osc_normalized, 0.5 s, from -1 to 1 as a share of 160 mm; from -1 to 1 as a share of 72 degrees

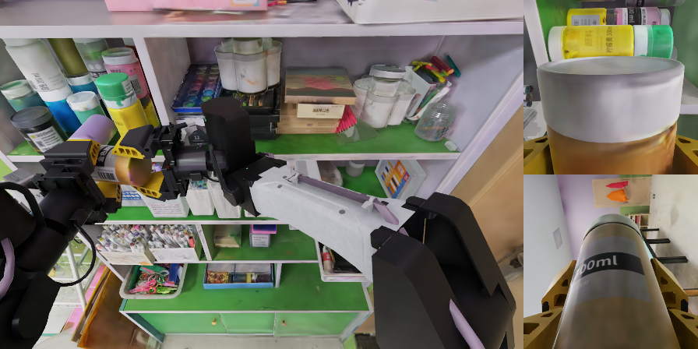R 369 231 355, -7 100 -2, -3 -2 -100, 62. L 374 280 355, 100 -1 -3, 3 0 100, 63. Camera 72 8 617, 73 0 -69, 0 -100 -1

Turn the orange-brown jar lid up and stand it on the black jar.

[-0.006, 0.002, 0.006, -0.003, 0.001, -0.006, -1.00, 0.000, 0.009, 0.005, 0.003, 0.002, 0.003, -0.06]
